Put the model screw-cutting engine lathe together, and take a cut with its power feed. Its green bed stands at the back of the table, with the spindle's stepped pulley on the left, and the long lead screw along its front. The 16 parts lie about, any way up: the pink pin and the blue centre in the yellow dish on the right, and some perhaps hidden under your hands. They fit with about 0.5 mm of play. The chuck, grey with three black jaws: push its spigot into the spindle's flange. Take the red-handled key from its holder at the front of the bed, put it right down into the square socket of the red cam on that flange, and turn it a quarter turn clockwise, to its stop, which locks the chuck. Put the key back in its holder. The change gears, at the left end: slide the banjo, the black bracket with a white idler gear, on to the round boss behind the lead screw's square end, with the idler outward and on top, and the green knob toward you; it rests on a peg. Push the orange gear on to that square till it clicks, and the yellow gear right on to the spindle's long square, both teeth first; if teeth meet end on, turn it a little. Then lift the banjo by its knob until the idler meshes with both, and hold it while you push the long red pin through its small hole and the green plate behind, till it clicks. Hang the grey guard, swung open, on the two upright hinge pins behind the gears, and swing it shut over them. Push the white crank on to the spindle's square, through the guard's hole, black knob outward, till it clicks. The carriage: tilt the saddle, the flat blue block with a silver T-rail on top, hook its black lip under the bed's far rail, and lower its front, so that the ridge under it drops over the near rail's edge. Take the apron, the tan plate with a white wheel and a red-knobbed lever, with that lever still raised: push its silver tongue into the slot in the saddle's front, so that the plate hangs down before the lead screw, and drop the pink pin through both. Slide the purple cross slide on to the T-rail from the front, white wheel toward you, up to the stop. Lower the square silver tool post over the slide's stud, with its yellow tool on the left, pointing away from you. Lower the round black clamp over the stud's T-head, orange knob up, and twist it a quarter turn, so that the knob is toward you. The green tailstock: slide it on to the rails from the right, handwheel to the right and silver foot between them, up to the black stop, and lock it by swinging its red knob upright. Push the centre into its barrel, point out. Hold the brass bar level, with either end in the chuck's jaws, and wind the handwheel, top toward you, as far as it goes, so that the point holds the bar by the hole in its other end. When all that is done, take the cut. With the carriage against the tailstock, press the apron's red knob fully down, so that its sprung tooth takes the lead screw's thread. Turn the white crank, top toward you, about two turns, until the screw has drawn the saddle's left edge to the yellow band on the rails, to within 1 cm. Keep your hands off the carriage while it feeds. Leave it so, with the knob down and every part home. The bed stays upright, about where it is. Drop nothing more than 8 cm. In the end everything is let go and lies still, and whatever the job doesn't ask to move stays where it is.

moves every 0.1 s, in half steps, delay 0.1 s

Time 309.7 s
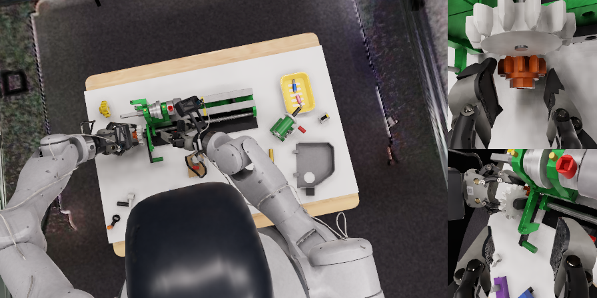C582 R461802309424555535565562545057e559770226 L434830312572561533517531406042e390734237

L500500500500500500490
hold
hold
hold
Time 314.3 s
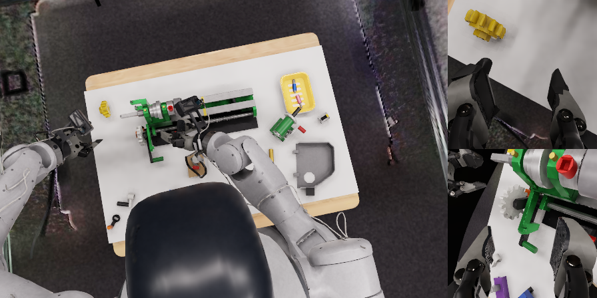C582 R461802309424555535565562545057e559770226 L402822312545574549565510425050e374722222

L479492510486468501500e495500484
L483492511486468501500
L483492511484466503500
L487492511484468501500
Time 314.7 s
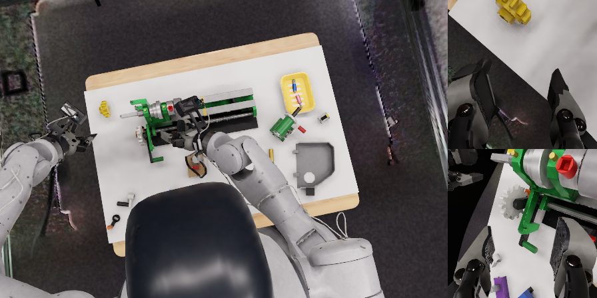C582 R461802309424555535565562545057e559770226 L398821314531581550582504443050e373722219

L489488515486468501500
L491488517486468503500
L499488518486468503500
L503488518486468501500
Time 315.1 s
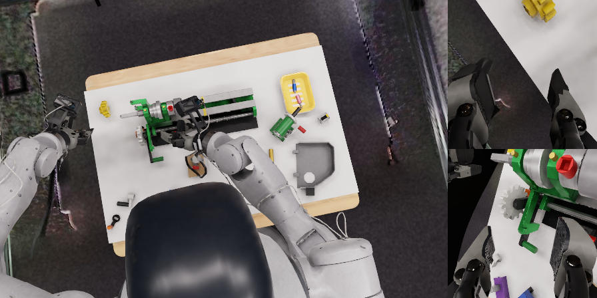C582 R461802309424555535565562545057e559770226 L395819316518587546594500465050e374722221

L509490519486470501500
L512490521486468503500
L520488524486468501500
L526488524486470501500
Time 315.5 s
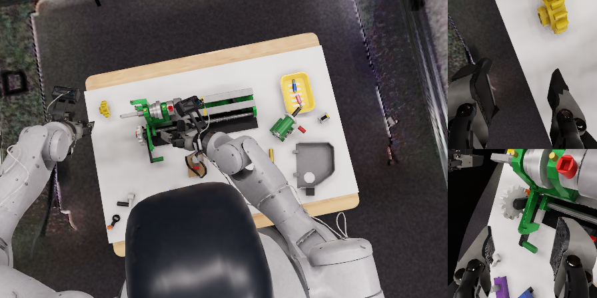C582 R461802309424555535565562545057e559770226 L396818319505592539599499489050e377723226

L532490527486468503500
L540490527486468503500
L544490526490474501500
L538492523492480499500
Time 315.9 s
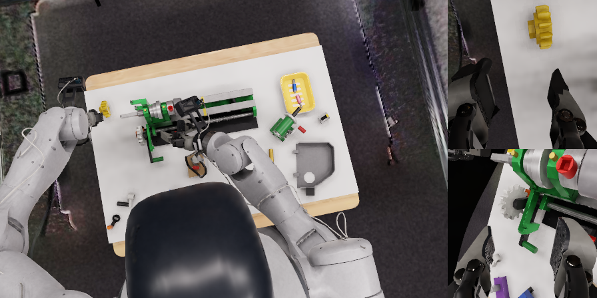C582 R461802309424555535565562545057e559770226 L403816323496596529599501512050e383725235

L529496516492482499500
L519496514494486502500
L509504511498494502500
L499512508
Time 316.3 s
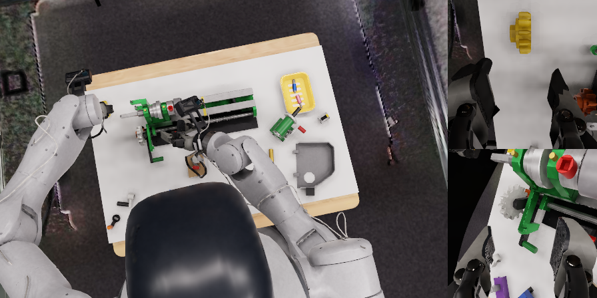C582 R461802309424555535565562545057e559770226 L409816326493597524597502523050e389727241

L494516504
L494518500
L496518500
L496518500
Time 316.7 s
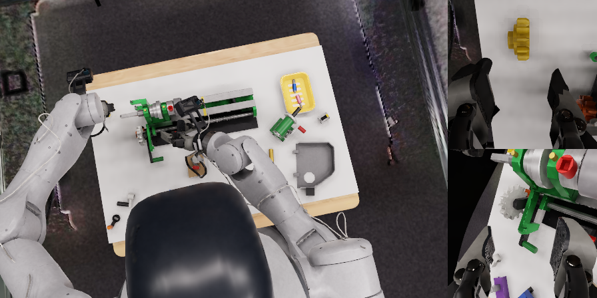C582 R461802309424555535565562545057e559770226 L409818328493597524597502523050e390728242

L496512500
L496506498
L496504498
L496504498
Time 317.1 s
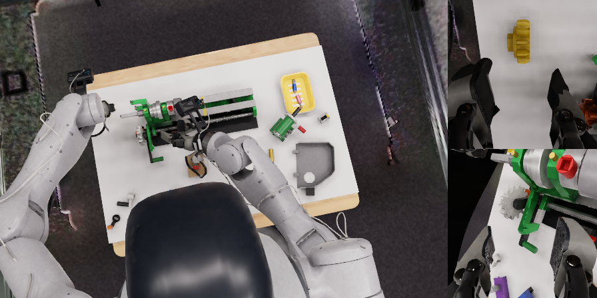C582 R461802309424555535565562545057e559770226 L409820328492597524597502523050e391729242

L496504498
L496502498
L498502498
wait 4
L498506498510500503481
L498512496520500504481
L501516490522502504489
L501510492512502503500
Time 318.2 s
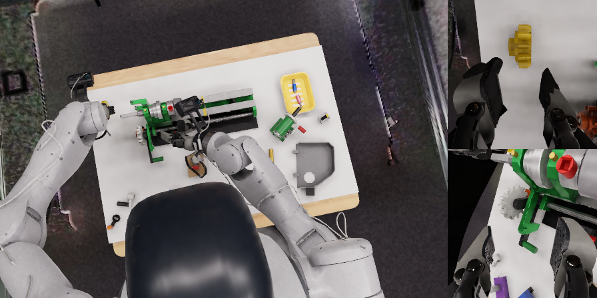C582 R461802309424555535565562545057e559770226 L408821328490594533597502523032e389730239

L502508494512500503500
L500506498520500504500
L503514490522502504500
L501510492514500503500
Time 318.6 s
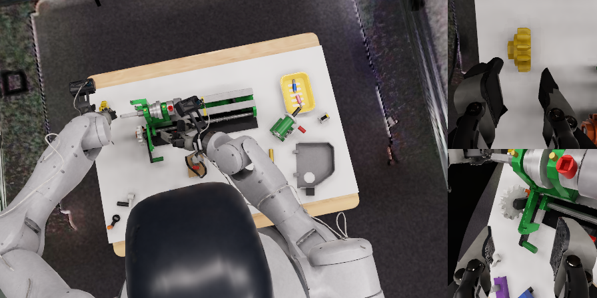C582 R461802309424555535565562545057e559770226 L409823327488589545597502523032e387733233

L503510492514500503500
L500508498522500504500
L501516490522500504500
L499512490512500503500
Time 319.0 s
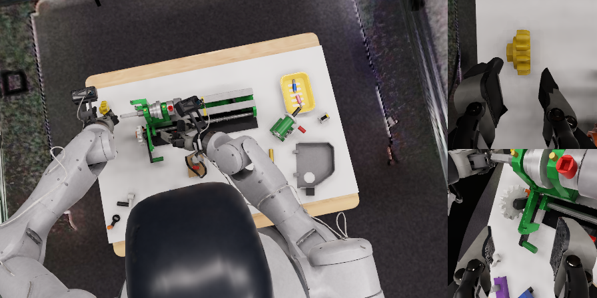C582 R461802309424555535565562545057e559770226 L409825327485581557597502523032e387737228

L500510494510500503500
L498506502518500503500
L500514496518500503500
L500512494510500501500
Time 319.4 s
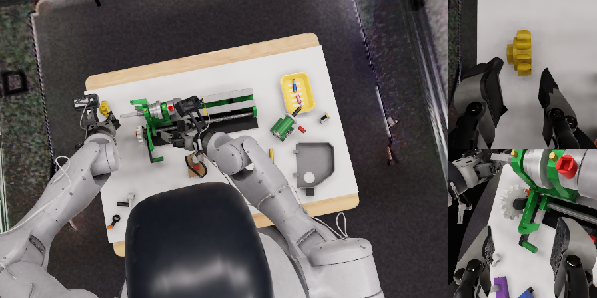C582 R461802309424555535565562545057e559770226 L409826326483574566597502523032e387740224

L498510502
L495508510
L495508512
L497504510
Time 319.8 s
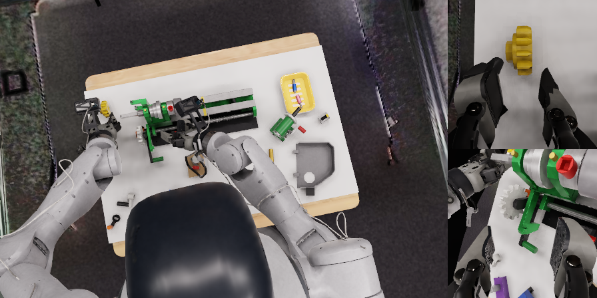C582 R461802309424555535565562545057e559770226 L409829326483572567597501522032e389742223

L495502512e510510501
L495504514
L497506508
L498506506
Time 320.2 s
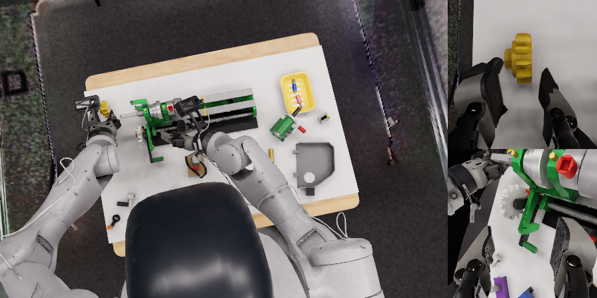C582 R461802309424555535565562545057e559770226 L408830328483572568597501523032e390743224

L498506506
L496502506
L498498506
L498496504
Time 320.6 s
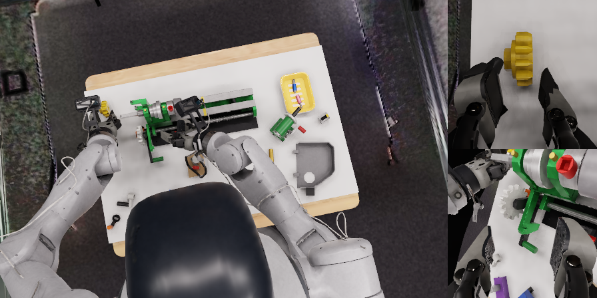C582 R461802309424555535565562545057e559770226 L408832328483572567597501523032e391744224

L498496504
L498496504
L498496504
L498496504
L498496504
L498496504
L500496504
L500498502
hold
L500500500500500500468
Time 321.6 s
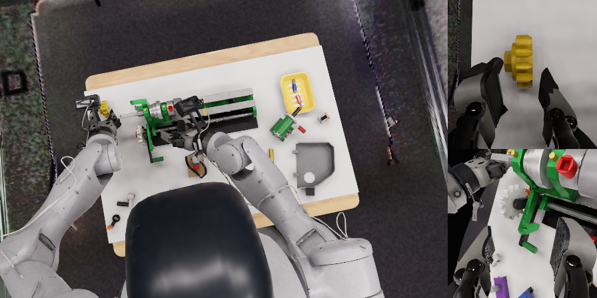C582 R461802309424555535565562545057e559770226 L408831329483572568597501523032e391744224

L500500500500500500468
L500500500500500500481
L500500500500500500483
L500500500500500500483
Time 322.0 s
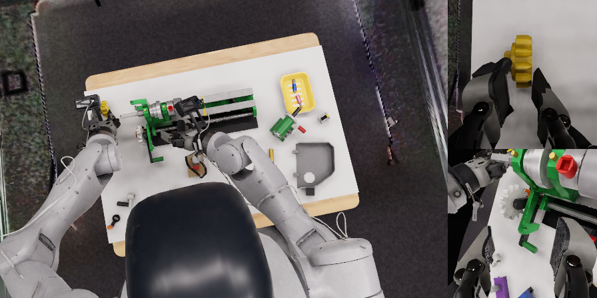C582 R461802309424555535565562545057e559770226 L408831329483572568597501523017e391744224

L500500500500500500483
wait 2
L500484500
L500470500
L500460502
L500460502
L500476502
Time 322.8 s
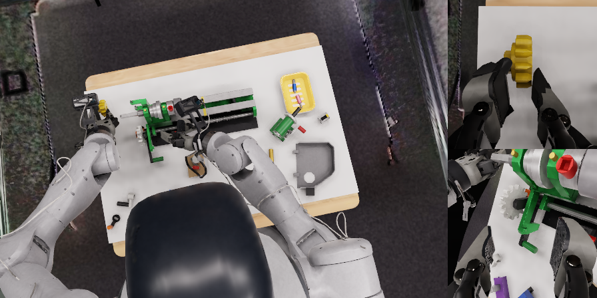C582 R461802309424555535565562545057e559770226 L408826329483572567597501523017e389742224

L502492502
hold
hold
L473494490494500500490
L445488480488500499490
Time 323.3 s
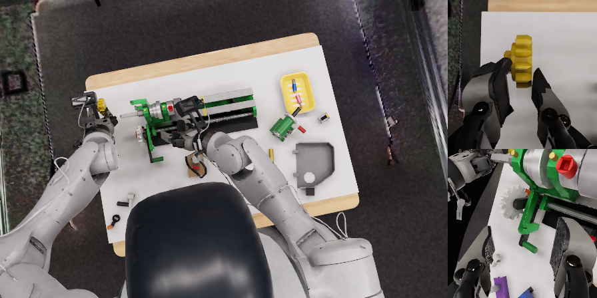C582 R461802309424555535565562545057e559770226 L407824328484572567597501522017e387740223

L426482478488500501490
L457486488494500500490
L461480483486500499490
L458474471474502496490
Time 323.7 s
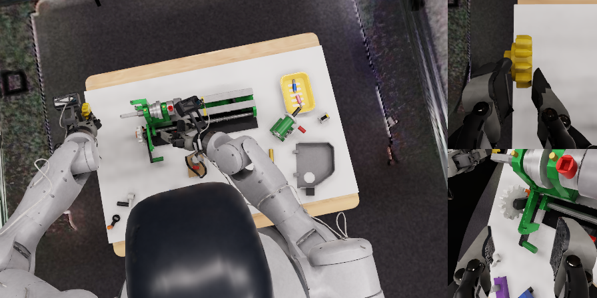C582 R461802309424555535565562545057e559770226 L397822324484578560597503522017e381734221

L453470480482502499490
L487466483478502496490
L516464473466504495490
L541456489470504496490
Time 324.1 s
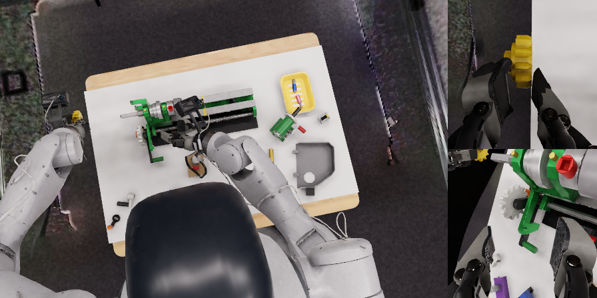C582 R461802309424555535565562545057e559770226 L392816318487589544598504520017e377728222

L558464497476502496490
L564474499480504496490
L564480503486504499490
L562484505490502499490
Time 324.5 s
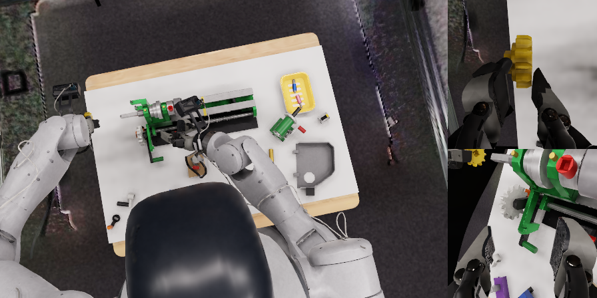C582 R461802309424555535565562545057e559770226 L402810316490595528598505518017e379724229

L560488505490502497490
L548490504492502499490e522512524
L524494504e515512511
L522498502
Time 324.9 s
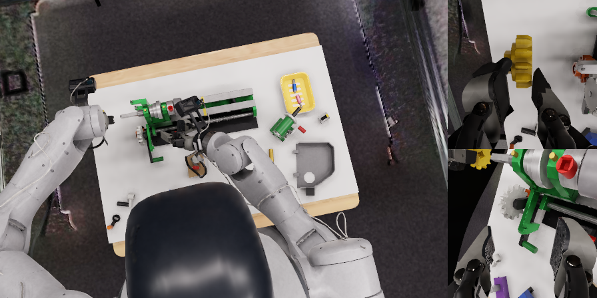C582 R461802309424555535565562545057e559770226 L413807317491597522599505516017e383725235

L522500500496498500490
L526500500
L520498504
L514500501
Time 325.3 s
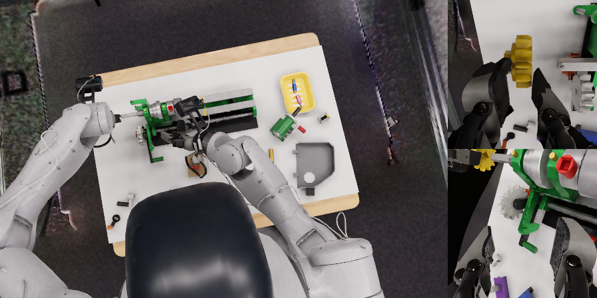C582 R461802309424555535565562545057e559770226 L417807318491597521598505517017e385726237

L514500501498502500490
L514500501
L514500501
L512500501
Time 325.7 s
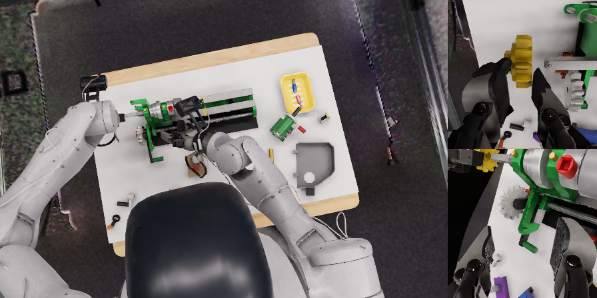C582 R461802309424555535565562545057e559770226 L420807318492598520599505516017e386726239

L506500500
hold
hold
hold
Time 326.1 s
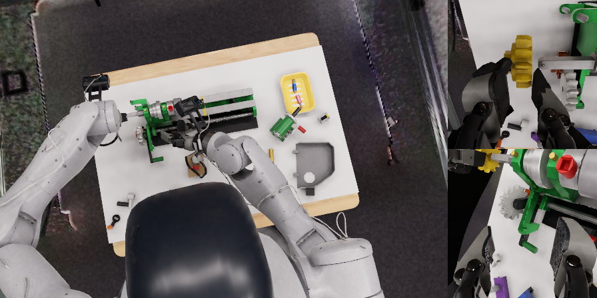C582 R461802309424555535565562545057e559770226 L421806318492598520599505516017e386727239

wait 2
L500502498514500503490
L502502496530500506490
L505508486534500505490
L507508487534502505490
L505508488534502505490
